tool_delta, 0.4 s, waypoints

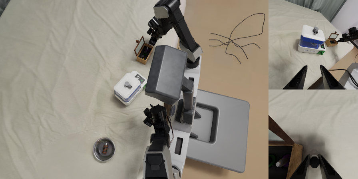R 120 1002 677, -32 93 17, 45 -1 90, 18. L 82 837 148, -23 75 62, 63 -37 68, 30. Camera 1051, 0 96 29, 100 0 0

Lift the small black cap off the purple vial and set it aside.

R485499527501498501486 L500500500500500500499
